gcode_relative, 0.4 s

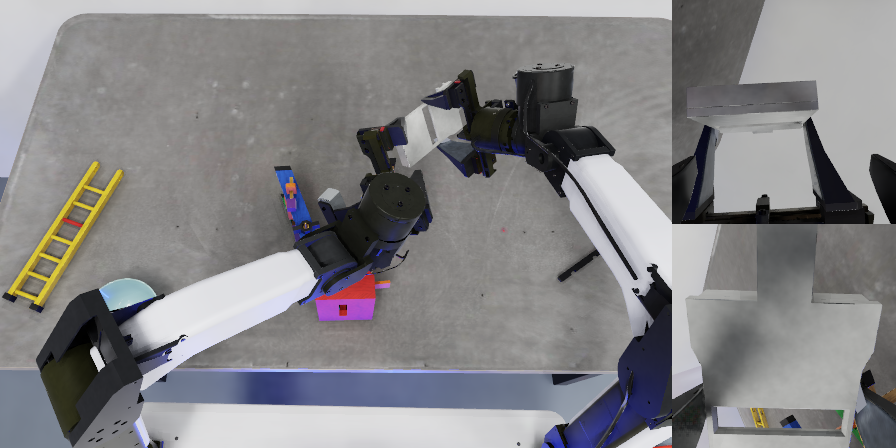R 469 -123 208, 52 64 -57, -45 -36 -82, 72. L 394 -78 246, 90 -32 -29, 40 36 84, 87. Camera 13 15 839, 41 1 -91, 2 -100 0

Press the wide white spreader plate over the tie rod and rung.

T1 G91 G1 X0.7 Y0.7 Z0.4 A0.1 B0.0 C-0.1 S30.3
T2 G91 G1 X0.1 Y0.4 Z0.8 A0.0 B0.0 C0.0 S87.8
